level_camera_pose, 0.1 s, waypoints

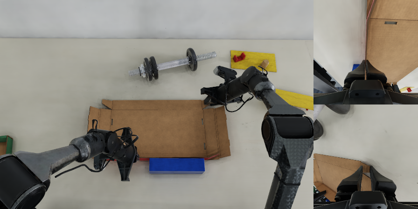R 210 888 424, -42 90 8, 91 42 0, 20. L -62 869 206, 32 95 2, -1 -2 100, 3. Camera 909, 1 91 42, 100 -1 0
R553722356458590508591542500020 L485717301532595502499498600003

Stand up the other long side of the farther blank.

R549718356466594509594534500016 L485717302533595501500499600000
